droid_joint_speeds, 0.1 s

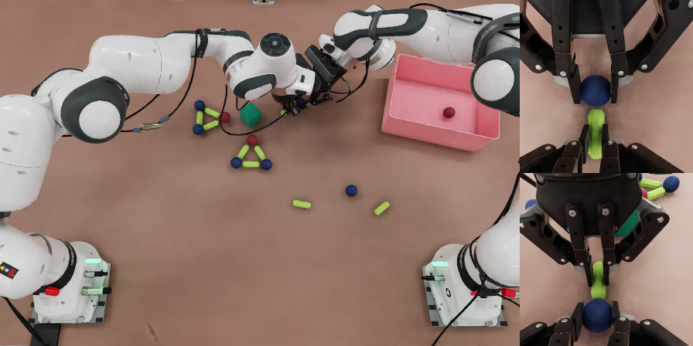R joints 4 52 25 -92 31 128 -121, 532 -116 22, -36 60 -72, 86 51 0, 35. L joints -28 61 -32 -75 37 136 -9, 506 -73 21, 10 -16 -98, -86 -52 0, 17. Camera -107 9 1032, 36 1 -93, 1 -100 0

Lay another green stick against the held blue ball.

[0.00, 0.00, 0.00, 0.00, 0.00, 0.00, 0.00, 1.00, 0.00, -0.01, 0.01, -0.02, -0.01, 0.01, 0.00, 1.00]
